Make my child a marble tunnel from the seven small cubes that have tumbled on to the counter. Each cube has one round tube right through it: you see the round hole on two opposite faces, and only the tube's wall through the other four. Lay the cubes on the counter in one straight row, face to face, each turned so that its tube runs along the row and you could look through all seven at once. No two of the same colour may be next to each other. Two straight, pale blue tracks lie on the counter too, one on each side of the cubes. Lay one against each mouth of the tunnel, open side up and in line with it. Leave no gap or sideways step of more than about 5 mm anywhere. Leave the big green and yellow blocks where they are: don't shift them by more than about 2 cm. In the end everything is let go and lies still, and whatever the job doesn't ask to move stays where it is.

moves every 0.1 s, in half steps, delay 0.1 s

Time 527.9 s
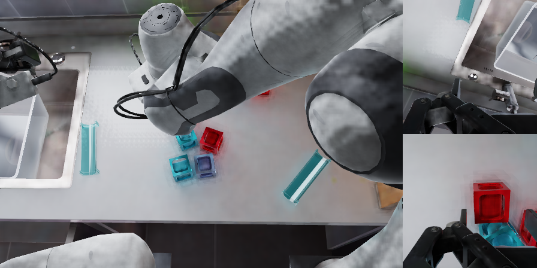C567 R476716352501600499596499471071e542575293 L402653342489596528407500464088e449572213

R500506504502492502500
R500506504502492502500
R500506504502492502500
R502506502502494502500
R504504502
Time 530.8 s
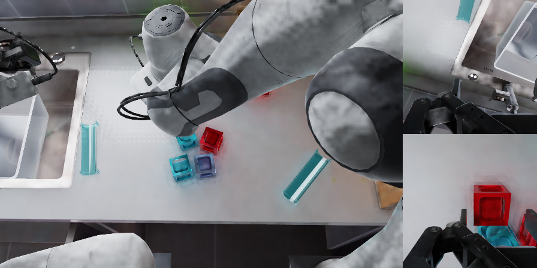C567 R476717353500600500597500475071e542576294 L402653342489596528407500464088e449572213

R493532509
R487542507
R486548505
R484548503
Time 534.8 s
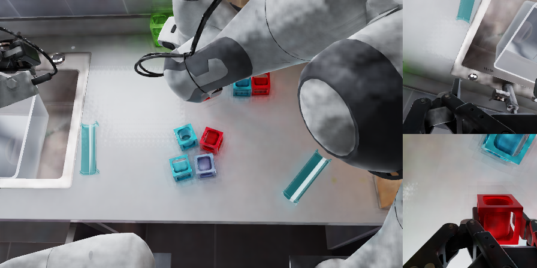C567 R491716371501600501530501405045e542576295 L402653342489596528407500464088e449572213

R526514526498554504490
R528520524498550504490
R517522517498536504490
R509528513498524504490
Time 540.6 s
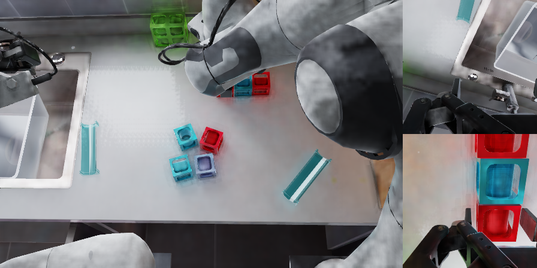C567 R501723375500600500498500400070e543579299 L402653342489596528407500464088e449572213

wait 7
R500476500
R500452500
R492426495499508492500
R485408487497518486500
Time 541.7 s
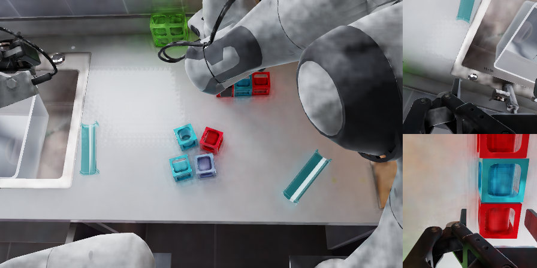C567 R502720376500600501497501400071e543578297 L402653342489596528407500464088e449572213

R472424478496530476500
R460444475495538469500
R456472478493542465500
R457490486493544463500
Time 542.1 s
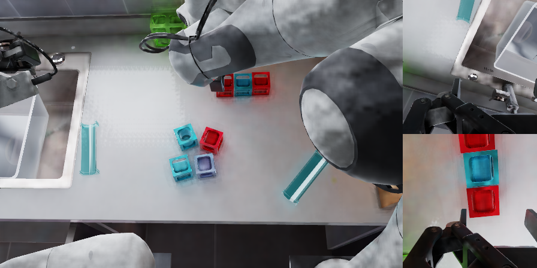C567 R497709370510599497482499402071e541575291 L402653342489596528407500464088e449572213

R462502495491546461500
R462508501491546461500
R459514505489548461500
R457516506487546463500
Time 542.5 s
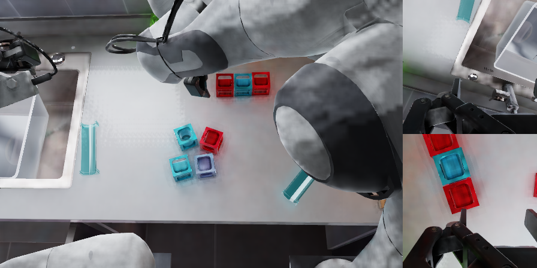C567 R492707365524596488461498408071e534577293 L402653342489596528407500464088e449572213

R457516506485546463500
R453514506483548464500
R450514502481548466500
R446514501481548466500
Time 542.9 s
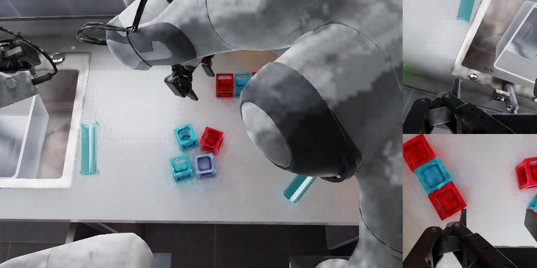C567 R487707363534590473442498418071e527585299 L402653342489596528407500464088e449572213

R444514499479548468500
R444516497477548468500
R444516497474548470500
R444518497474548472500
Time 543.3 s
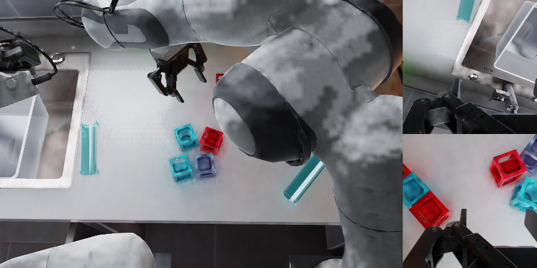C567 R481706359537581455425497434071e521597306 L402653342489596528407500464088e449572213

R448522498476544474500
R452524496478540476500
R460526497482534478500
R464524495484530481500
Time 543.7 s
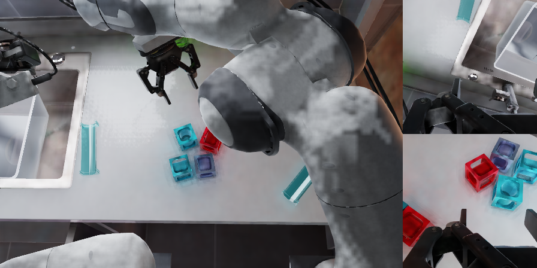C567 R475707357533572438414496450071e517610312 L402653342489596528407500464088e449572213

R472524496487524483500
R476524496489522485500
R482524496491518487500
R486524495491516487500
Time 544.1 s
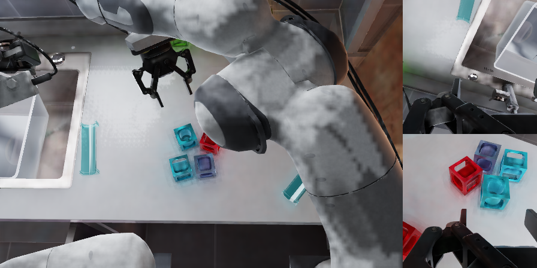C567 R472709356530566431409497458071e516619315 L402653342489596528407500464088e449572213

R491524493493514489500
R493526493493512489500
R497524494495510490500
R499522494497508490500
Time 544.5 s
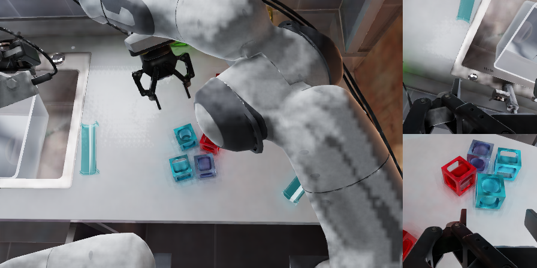C567 R471711355528564428408497462071e515622316 L402653342489596528407500464088e449572213

R499520494497506490500
R499518494499506492500
R499516494499506492500
R499516494499506492500
